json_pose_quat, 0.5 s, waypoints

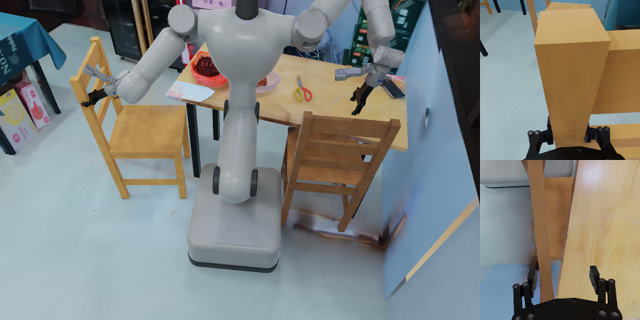R -22 -456 208, 16 18 -97, 99 -1 17, 70. L 71 758 28, -12 88 -45, 99 14 1, 35. Camera -1170 -72 1073, 67 4 -74, 10 -99 3
{"right": {"position": [-0.022, -0.456, 0.208], "rotation": [0.006, -0.700, -0.703, -0.124], "gripper": 0.070}, "left": {"position": [0.071, 0.758, 0.028], "rotation": [0.393, -0.559, -0.643, -0.346], "gripper": 0.035}}

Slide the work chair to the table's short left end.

{"right": {"rotation": [0.007, -0.700, -0.703, -0.124], "gripper": 0.071}, "left": {"position": [0.070, 0.755, 0.026], "rotation": [0.395, -0.553, -0.651, -0.337], "gripper": 0.000}}
